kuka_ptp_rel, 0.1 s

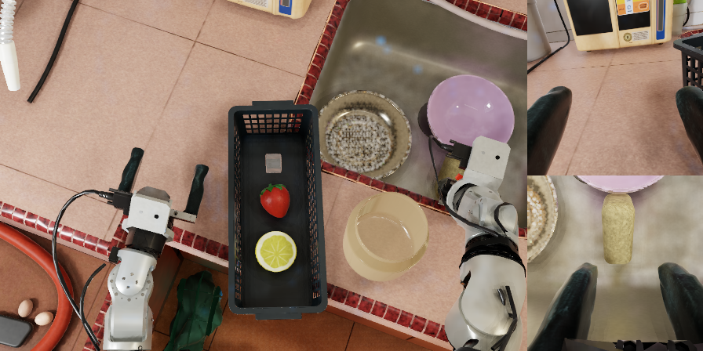R joints -60 -43 65 68 95 38 -5, 380 -299 -33, 46 -16 -87, -32 -95 1, 41. L joints -9 9 1 0 -1 2 -14, 377 143 72, 98 -20 -4, -21 -97 -15, 73. Camera 76 5 922, 32 1 -95, 2 -100 0

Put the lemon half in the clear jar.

R: PTP_REL {A1 0.30, A2 -5.37, A3 -2.05, A4 -8.60, A5 3.23, A6 2.11, A7 -5.81}
R: GRIP(42.2)
L: PTP_REL {A1 -0.04, A2 1.70, A3 -0.50, A4 -6.20, A5 -0.21, A6 7.72, A7 -1.49}
